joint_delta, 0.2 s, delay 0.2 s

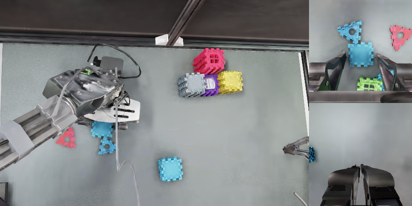R joints -44 -28 58 21 40 32, 133 -256 105, 8 43 -90, 2 -90 -43, 0. L joints 40 20 19 -9 58 -39, 217 173 27, -22 2 -98, 14 99 -1, 54. Camera 144 192 713, 16 -20 -96, -5 -98 20

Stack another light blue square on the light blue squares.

L497507499498498500501
